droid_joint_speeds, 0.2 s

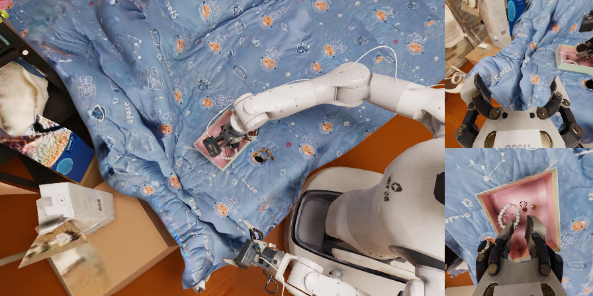R joints -27 -72 18 -56 -31 -13 65, 580 -76 71, 27 25 -93, 77 -64 5, 22. L joints 113 -80 -88 -122 79 -3 -26, 450 239 184, 95 -14 -29, -15 -99 0, 126. Camera 473 236 1236, 9 -24 -97, -94 -33 0

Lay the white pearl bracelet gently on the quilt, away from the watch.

[-0.05, -0.22, -0.08, 0.44, -0.04, -0.11, -0.10, 0.82, 0.00, 0.00, 0.00, 0.00, 0.00, 0.00, 0.00, 0.00]
